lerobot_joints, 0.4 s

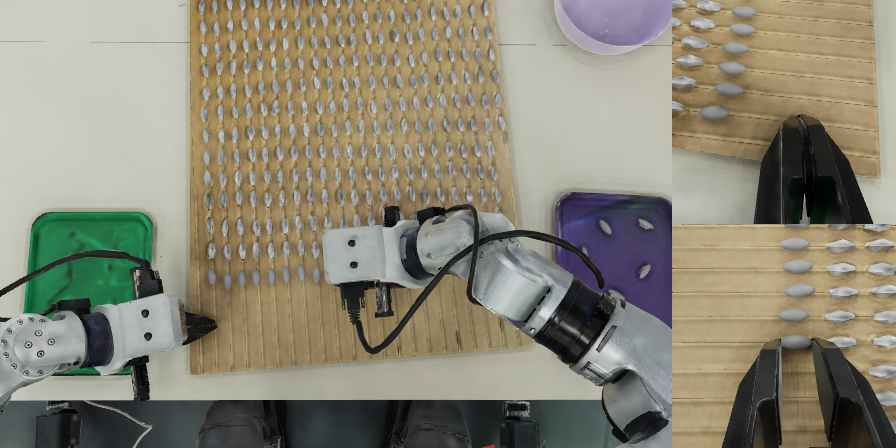R joints -57 -44 59 -4 25 29 48, 255 -1 17, -6 66 -75, 99 11 2, 17. L joints -51 90 -93 -13 -46 -20 -27, 196 137 16, 16 -75 -64, -98 -19 -2, 0. Camera 146 12 721, 22 -1 -98, 2 -100 1
{"right_j1.pos": -56.8, "right_j2.pos": -43.7, "right_j3.pos": 59.0, "right_j4.pos": -4.1, "right_j5.pos": 25.5, "right_j6.pos": 29.3, "right_j7.pos": 47.9, "right_grip.pos": 21, "left_j1.pos": -51.0, "left_j2.pos": 90.2, "left_j3.pos": -92.9, "left_j4.pos": -12.9, "left_j5.pos": -45.8, "left_j6.pos": -19.7, "left_j7.pos": -27.2, "left_grip.pos": 0}

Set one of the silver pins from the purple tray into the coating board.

{"right_j1.pos": -56.8, "right_j2.pos": -43.7, "right_j3.pos": 59.2, "right_j4.pos": -4.5, "right_j5.pos": 25.6, "right_j6.pos": 30.2, "right_j7.pos": 47.4, "right_grip.pos": 39, "left_j1.pos": -50.8, "left_j2.pos": 89.9, "left_j3.pos": -93.4, "left_j4.pos": -12.6, "left_j5.pos": -45.3, "left_j6.pos": -18.2, "left_j7.pos": -27.3, "left_grip.pos": 0}
